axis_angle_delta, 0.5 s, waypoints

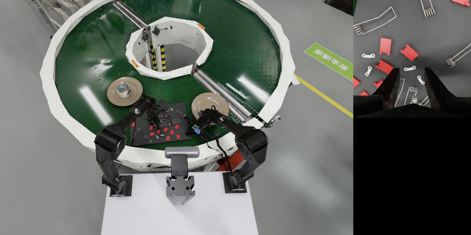R 255 -67 29, -2 45 -90, 73 62 29, 0. L 320 128 55, 3 -1 -100, 88 48 2, 35. Camera -138 11 997, 46 -2 -89, -4 -100 0

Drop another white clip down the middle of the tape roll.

right position: -0.1 -0.2 -1.1; rotation: -0.88 0.39 -0.26 1.0
left position: -0.2 0.0 -0.7; rotation: -0.05 0.98 -0.17 1.7; gripper: 3.5
